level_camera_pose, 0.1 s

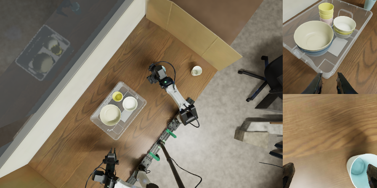R 88 1287 255, -35 84 41, 76 0 65, 90. L -195 1184 -297, 6 49 87, 100 -1 -7, 20. Camera 1443, 0 100 7, 100 0 0
R522822314465584541576500565090 L451796176506549587600499493020

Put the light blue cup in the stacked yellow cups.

R529822316464583543577500564090
